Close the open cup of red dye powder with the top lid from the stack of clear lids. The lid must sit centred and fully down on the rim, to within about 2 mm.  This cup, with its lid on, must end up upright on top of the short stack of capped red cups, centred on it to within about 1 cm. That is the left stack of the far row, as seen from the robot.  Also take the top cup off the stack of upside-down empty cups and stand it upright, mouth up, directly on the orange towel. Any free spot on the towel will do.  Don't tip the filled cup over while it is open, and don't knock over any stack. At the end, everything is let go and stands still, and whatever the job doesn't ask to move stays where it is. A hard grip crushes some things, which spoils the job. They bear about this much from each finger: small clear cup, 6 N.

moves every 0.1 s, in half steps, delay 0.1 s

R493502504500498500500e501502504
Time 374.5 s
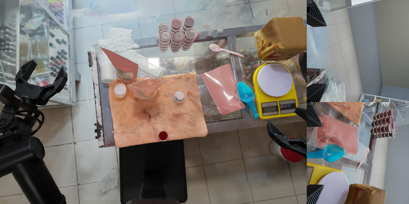C583 R607648262468560573591499541103e577627150 L410651311521530593598500478104e430641172

R472510518499492502500e503508512
R439520534497484505500e505516526
R409526548495478505500e508522537
R383528557495472505500e508526547
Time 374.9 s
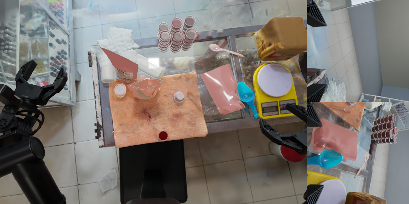C583 R599652267462561570588501547103e578629153 L410651311521530593598500478104e430641172

R361524561497466505500e508528556
R347518556497462503500e508528562
R341512547496460501500e509526566
R338506538498458499500e507524568
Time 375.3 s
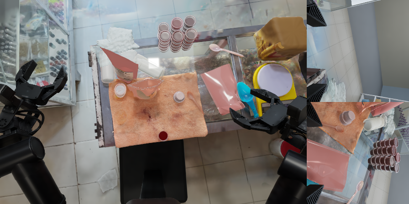C583 R568658278445563554573505568103e579634165 L410651311521530593598500478104e430641172

R345504523499458494500e507520566
R355500513500462492500e506516563
R371496502500464492500e504512557
R389496494500468492500e505508550
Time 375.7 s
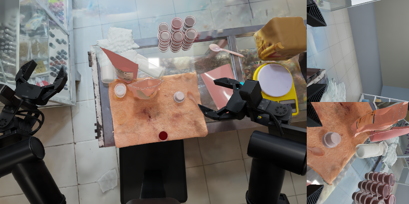C583 R543659281437567539555503583103e580637176 L410651311521530593598500478104e430641172

R413496491502476491500e504506540
R435496490502480493500e504504530
R461498493501488498500e501502518
R485498498e500500508
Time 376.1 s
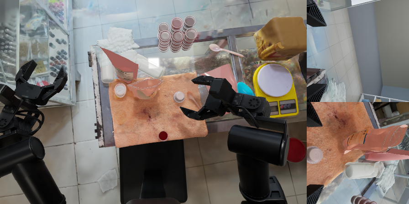C583 R526659280435570529540500592103e581639183 L410651311521530593598500478104e430641172

hold
hold
hold
hold
R500512502500500498460
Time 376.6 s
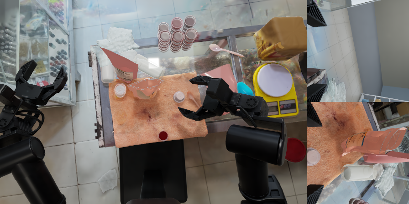C583 R526659280435570529540500592103e581639184 L410651311521530593598500478104e430641172

R500524502500500498460
R500528500500500500460
R497530497499500502464e512494489
R500532498498500500480e514494490
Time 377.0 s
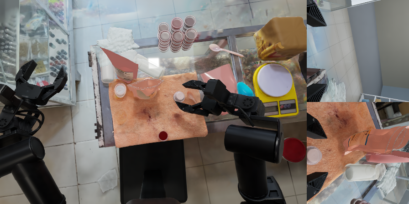C583 R526663280435570529540500591057e581639182 L410651311521530593598500478104e430641172

R503528497498500499489
R499524496
R500522498
R500514498500500500485
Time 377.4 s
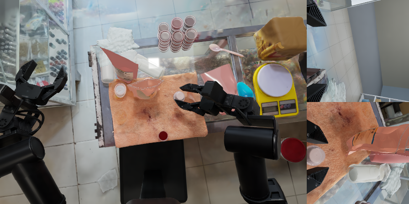C583 R526668280435571529540500592047e582638181 L410651311521530593598500478104e430641172

R500506498500500500485e508496498
R500502498498500500489e508496500
hold
hold
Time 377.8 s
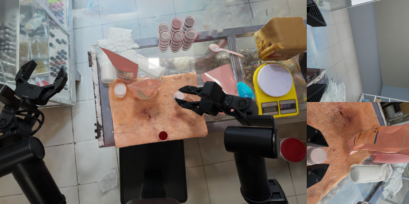C583 R526669280435571529540500591034e583638181 L410651311521530593598500478104e430641172

hold
hold
R500484498
R500466500
R501448504
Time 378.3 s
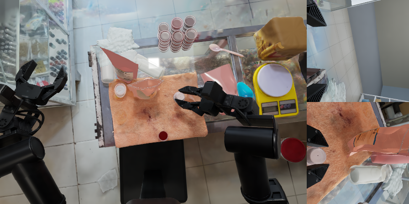C583 R526666279435571528540501592034e583638182 L410651311521530593598500478104e430641172

R499440504
R499460504
R499484502
hold
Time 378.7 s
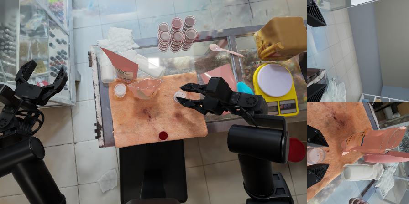C583 R526659280435571528540500592034e585637186 L410651311521530593598500478104e430641172

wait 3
R495492495496500507500
R488484493491502513500
R481472490485504522500
R474464488482504527500
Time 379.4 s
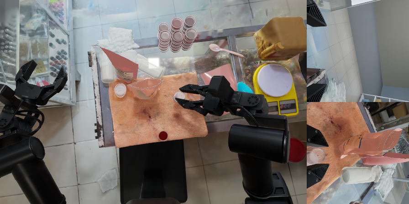C583 R524657278431568524540508591034e584638186 L410651311521530593598500478104e430641172

R475462490481506530500e491504515
R472462489479506530500e495502514
R479464489480506528500
R474462488481506530500
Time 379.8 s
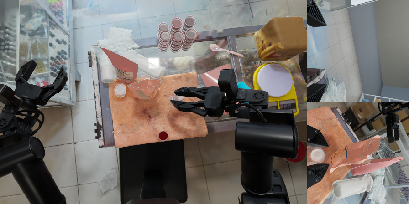C583 R518650274418555517539531587034e581639189 L410651311521530593598500478104e430641172

R472462489479506530500
R472462487479506530500e483506506
R474462486479506530500e484504502
R481466489478506528500
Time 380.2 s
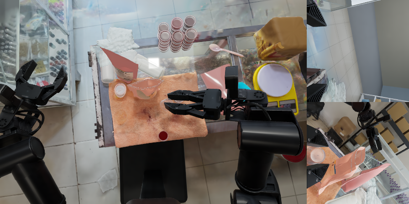C583 R512642270408538512532553579034e575641190 L410651311521530593598500478104e430641172

R474464488479506530500
R472462487479506530500
R472462487479506532500
R473462484479506532500e473502482
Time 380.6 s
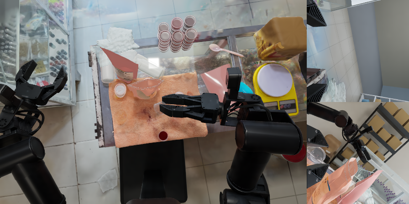C583 R506633267402517511520572567034e568642189 L410651311521530593598500478104e430641172

R473464484477504531500e526496479
R482466486473508530500
R479458483470508535500e511496470
R477452481467508540500e486498462
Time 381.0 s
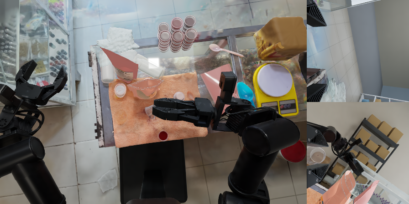C583 R499627263401500511507582557034e566642185 L410651311521530593598500478104e430641172

R477452481467508541500
R478460485470508537500
R476466486473506532500
R476472486475506529500e506488445
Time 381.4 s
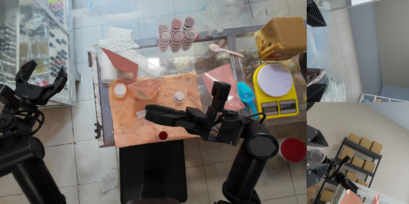C583 R495617260405477519486591540034e561642177 L410651311521530593598500478104e430641172

R473474482475504529500e505484441
R472478478476502529500
R477482481481502523500
R482482488484502519500e505486464
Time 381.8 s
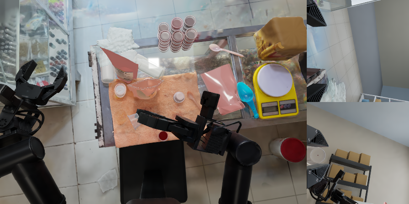C583 R489612257411462526468591526034e561639168 L410651311521530593598500478104e430641172

R490492494492502510500e513492480
R494502493
hold
hold
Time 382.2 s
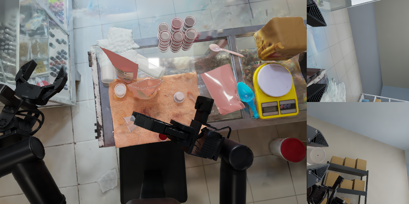C583 R488611256413459528464590523034e562638164 L410651311521530593598500478104e430641172

hold
L506498500502502500500e500500500
L527490501506508499500e500500498
L556482502509518496500e497498495
L584474497513528495500e494498493
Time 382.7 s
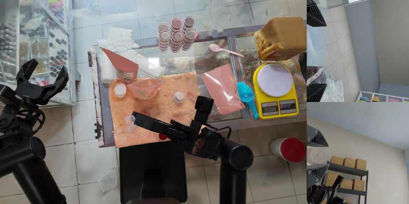C583 R488611256413459528464590523034e562638164 L414649311525526593597500474104e430641172

L603466490517534494500e493496489
L617462480521538493500e493496487
L625456466524542490500e492494486
L629452448526544487500e490494484
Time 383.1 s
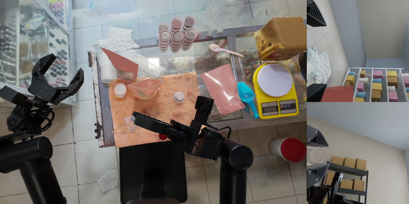C583 R488611256413459528464590523034e562638164 L436639308550510586587501450104e428640170

L625448433528546489500e489492482
L617448416530546488500e489492482
L602450406531542486500e489492482
L588456399531540484500e491492482
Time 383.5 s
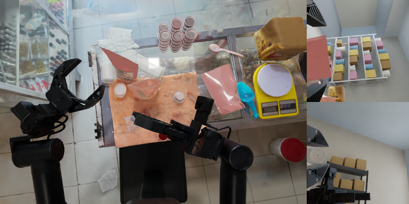C583 R488611256413459528464590523034e562638164 L462626293575486564566509425104e426639167

L574460394529536486500e489492482
L557464394529532486500e489490482
L543472396528528487500e491490482
L531480405524522488500e492492484
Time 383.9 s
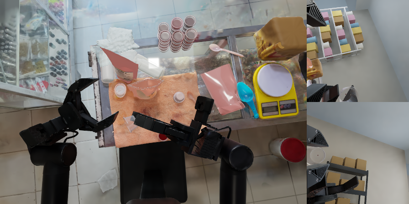C583 R488611256413459528464590523034e562638164 L475616271586465537547523415104e425637163

L521486414520518489500e492492484
L514492426518514491500e493492487
L510496442515510494500e496494491
L506498459509508496500e496496493
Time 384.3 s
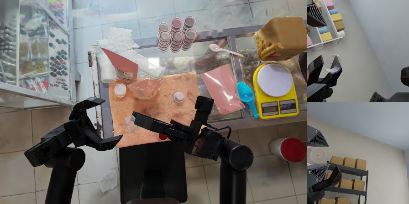C583 R488611256413459528464590523034e562638164 L479612254586453520539534414104e423636161

L502498477503504497500e497496495
L501500489e497498497
L501502496
hold
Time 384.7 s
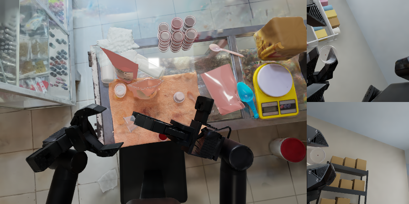C583 R488611256413459528464590523034e562638164 L480612250586452517537536414104e423635160

hold
hold
L513492501500500500460
L526484504500500500460
L530478503502502500460
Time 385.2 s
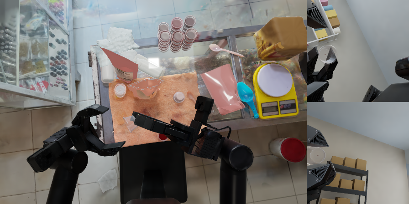C583 R488611256413459528464590523034e562638164 L482612250586452517537536414090e423635160

L528478503502502500471e484500508
L515486502502500500474e481498507
L505498497500502502481
L502500500500500500489
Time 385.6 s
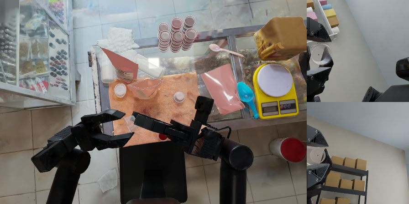C583 R488611256413459528464590523034e562638164 L486608250586451516537536414044e422635161

hold
hold
hold
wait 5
R500500500498500500531
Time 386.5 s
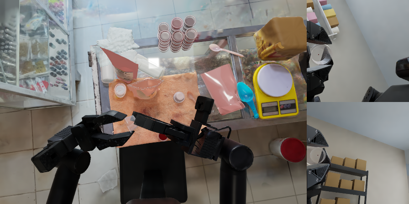C583 R488610256413458528464590523034e562638164 L486608250586451516537536415042e422635161

R500500500498500500531
R500500500500500500523
R500500500500500500508
hold
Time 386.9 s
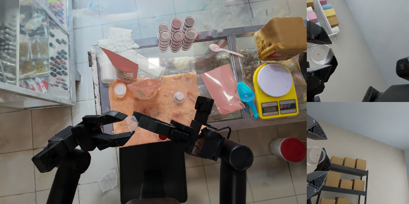C583 R488611256413459528464591523063e562638164 L486608250586451516537536414042e422635161

hold
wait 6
R504504501e505500503
R516514504501500498500e516500504
R531530509502502493500e531498507
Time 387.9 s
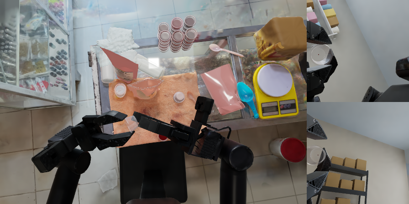C583 R489611256413459528464590523064e563638164 L486608250586451516537536414042e422635161

R549546514504504491500e545496507
R568554516505504488500e556494508
R583558518507504486500e565490510
R600556520510506483500e574486514
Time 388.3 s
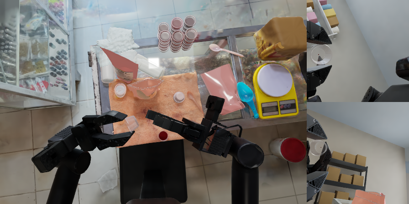C583 R502621258411464528471592527064e574636166 L486608250586451516537536414042e422635161

R613552521512504482500e578480515
R622542518514502482500e582474520
R629528518516502481500e582470520
R632512516516502481500e578464521
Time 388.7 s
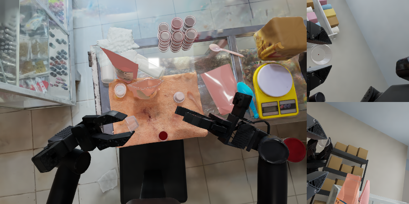C583 R523629261408470526481591536064e588632169 L486608250586451516537536414042e422635161

R632500514516500481500e574462522
R625488511516498483500e571460525
R616476509517496485500e562458525
R603470507515496486500e555460523
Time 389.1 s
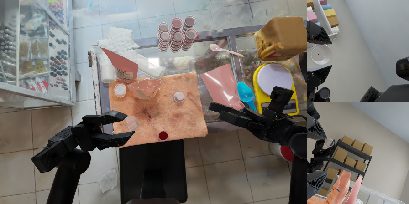C583 R549628262405478522490588546064e602624173 L486608250586451516537536414042e422635161

R588466504513496486500e545462521
R569468503512496489500e536468518
R550474502508496492500e526476514
R529484501505498495500e515486509
